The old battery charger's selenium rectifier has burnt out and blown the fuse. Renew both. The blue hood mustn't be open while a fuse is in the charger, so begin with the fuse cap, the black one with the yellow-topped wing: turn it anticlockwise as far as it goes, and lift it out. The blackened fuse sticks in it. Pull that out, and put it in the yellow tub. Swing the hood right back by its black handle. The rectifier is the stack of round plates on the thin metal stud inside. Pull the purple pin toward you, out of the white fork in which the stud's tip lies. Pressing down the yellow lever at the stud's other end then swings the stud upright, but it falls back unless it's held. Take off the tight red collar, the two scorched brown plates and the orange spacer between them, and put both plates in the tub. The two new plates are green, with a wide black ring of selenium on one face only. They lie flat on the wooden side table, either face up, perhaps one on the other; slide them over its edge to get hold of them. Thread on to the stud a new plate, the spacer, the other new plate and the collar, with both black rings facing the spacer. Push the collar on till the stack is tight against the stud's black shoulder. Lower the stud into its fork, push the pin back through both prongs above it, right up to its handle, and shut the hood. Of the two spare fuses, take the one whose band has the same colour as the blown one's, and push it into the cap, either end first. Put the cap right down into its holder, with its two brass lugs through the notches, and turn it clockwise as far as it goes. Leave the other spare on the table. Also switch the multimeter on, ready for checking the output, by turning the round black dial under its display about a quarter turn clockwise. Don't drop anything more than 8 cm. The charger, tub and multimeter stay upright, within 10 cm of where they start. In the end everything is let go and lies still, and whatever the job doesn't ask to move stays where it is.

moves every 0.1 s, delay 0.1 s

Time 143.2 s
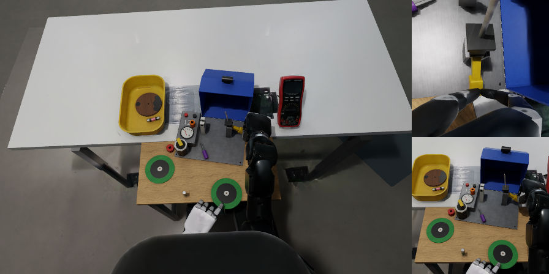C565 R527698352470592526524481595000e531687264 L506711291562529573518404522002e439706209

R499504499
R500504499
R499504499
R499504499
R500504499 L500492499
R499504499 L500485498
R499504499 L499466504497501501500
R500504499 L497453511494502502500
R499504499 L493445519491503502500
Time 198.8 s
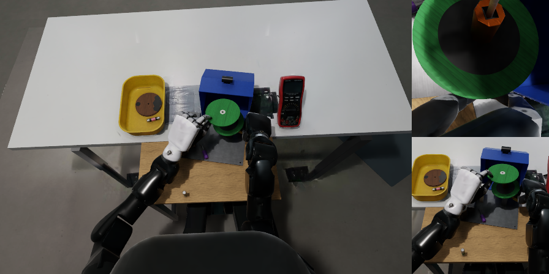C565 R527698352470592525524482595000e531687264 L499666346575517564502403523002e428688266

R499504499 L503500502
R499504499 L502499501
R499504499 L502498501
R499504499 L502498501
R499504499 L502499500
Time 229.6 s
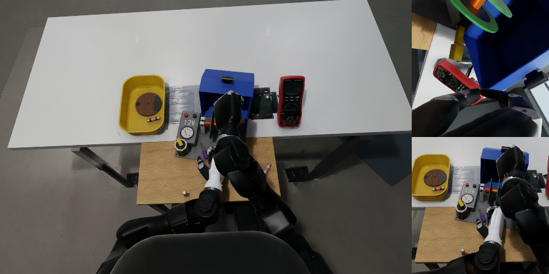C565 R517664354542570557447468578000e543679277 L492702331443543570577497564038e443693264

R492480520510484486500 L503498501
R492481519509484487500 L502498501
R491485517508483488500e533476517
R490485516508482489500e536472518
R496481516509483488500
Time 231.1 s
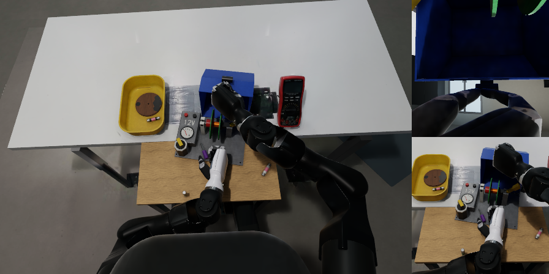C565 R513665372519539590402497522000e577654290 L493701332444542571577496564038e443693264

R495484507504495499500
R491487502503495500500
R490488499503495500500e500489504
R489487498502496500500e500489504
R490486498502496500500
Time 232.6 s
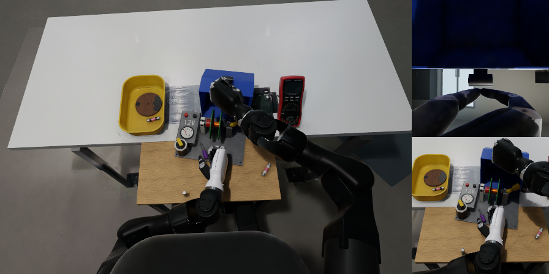C565 R512661374515535592401498517000e578648292 L493702332444543571577496564038e443693264

L499511499500500500494
L499510498
L499509499
L499509499
L498510499
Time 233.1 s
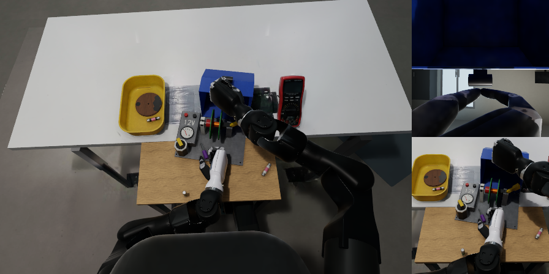C565 R511661374515535592401498517000e578648292 L493705332444542571577495564031e443693263

L498510498
L498507499
L499505498
L499503499
L499502499
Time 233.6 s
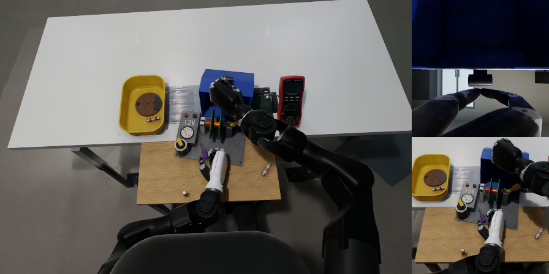C565 R511661374515535592401498517000e578648292 L493707332444543571577495564031e443694262

L499502499
L499502499
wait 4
R500500500500500500540 L501500500500500500472
R500500500500500500540 L500500500500500500472
R500500500500500500540 L500500500500500500490
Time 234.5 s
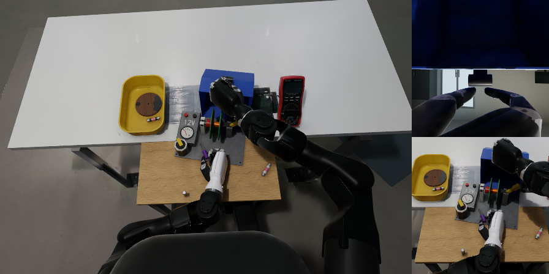C565 R511661374515535592401498517021e578648292 L493708332444543571577495564014e443694262

R500500500500500500520 L500500500500500500490
R500500500500500500511 L500500500500500500490
R500500500500500500505
hold
hold
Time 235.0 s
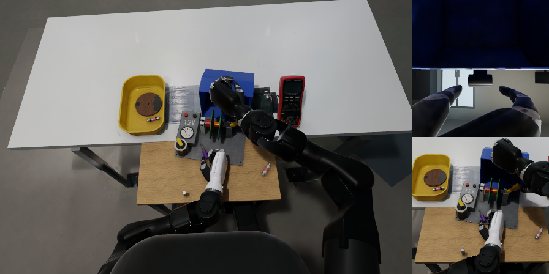C565 R511661374515535592401498517048e578648292 L493708332444543571577495564014e443694262

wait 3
L500493500
L500486499
L500484499501503493490
L501483501503506486490
Re502491502 L497485501504508484490
Re502490502 L495488500504508484490
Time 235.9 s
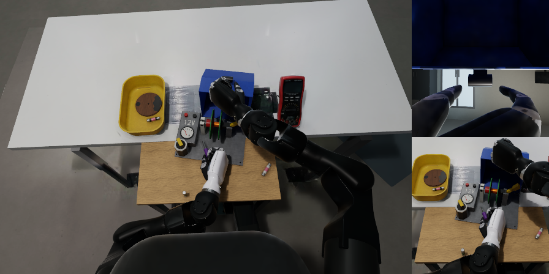C565 R511661374515536592401498516048e578647292 L494702331454547576580484558014e439694262

R502496501 L493489500503507484490
R502496501 L492489500503507485490
L491488501503507485490
L490488501503508484490
L488489502504507484490
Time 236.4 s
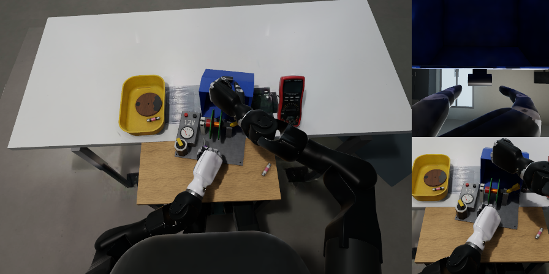C565 R511661374515535593401498516048e579645293 L492696331480551584580458544014e427694257

L487490502504507485490e484506478
L488492502503507485490e490508476
Re501493502 L488494503502506484490
Re501493502 L490499503500503491490
L491499505501503491490
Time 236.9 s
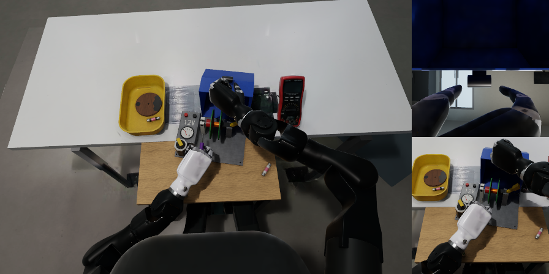C565 R511661374514535592401499516048e579644293 L488691332506547588570435530014e421696249

L495497506503506487490e505508486
L494499506502504491490e510510485
L496505506499501495490
L502503506500502495490
L502501508500502495490
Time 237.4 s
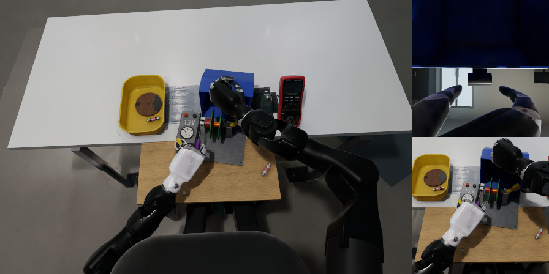C565 R511661374514535593401498516048e579643293 L487691334518543589563426523014e422697245

L502500509500502495490
L501497507501501496490e512504499
L500497504e510505497
hold
hold
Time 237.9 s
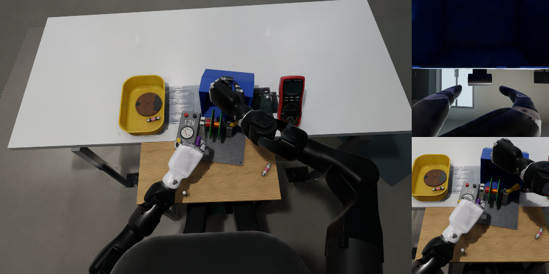C565 R511661374514535593401498516048e579643293 L487690337522541589559422521014e425698245

hold
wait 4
L502500503
L503500505
L503499505
L502497505
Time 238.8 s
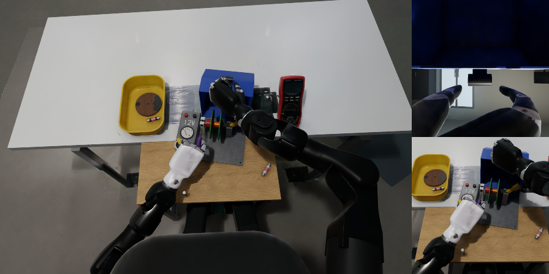C565 R511661374514535593401498516048e579643293 L488692337522542588559422522014e426699245

L501499505
L501500505
L501500505e507502500
L501499504e508502500
L501499504
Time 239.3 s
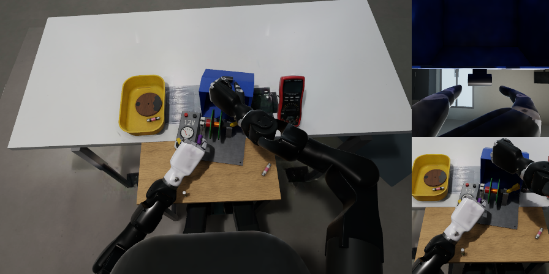C565 R511661374514535593401498516048e579643293 L488692339522541588559422521014e427699247

L501500505
L501500504
L500500502
hold
hold
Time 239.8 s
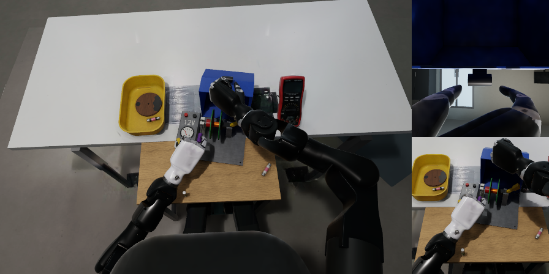C565 R511661374514535593401498516048e579643293 L488692341522541589559422521014e429699247

L501500503
L502499506
L502499508
L502500508
L502500508
L502499508
L502499509
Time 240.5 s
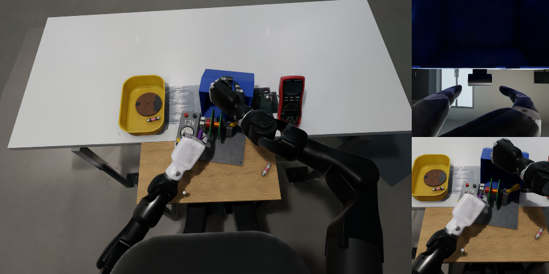C565 R511661374514535593401498516048e579643293 L488691344522541589559422521014e430698250

L503500509
L502500507
L502499506
L502500507
L502500506
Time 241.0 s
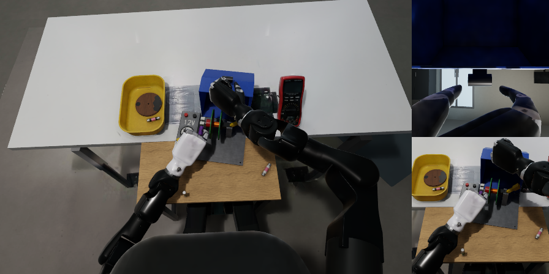C565 R511661374514535593401498516048e579643293 L489691347522541589559422521014e431697253

L501499505
L501499503
L501499502
L501499502
L501499502
